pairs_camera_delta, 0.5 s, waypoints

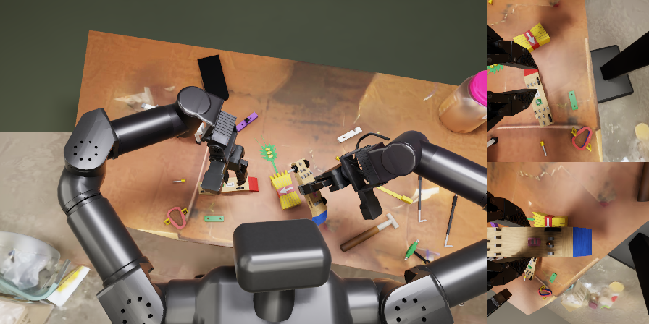R 186 71 1164, -52 24 82, -74 34 -58, 46. L -29 51 1168, 10 48 87, -96 -18 21, 34. Camera 1315, 1 -32 -95

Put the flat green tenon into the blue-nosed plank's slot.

R: position x=+0 y=+0 z=+0 rotation rx=+0.0 ry=+0.1 rz=+0.1 grip=-46 | L: position x=-41 y=+41 z=+33 rotation rx=-12.3 ry=-12.4 rz=-30.7 grip=+1
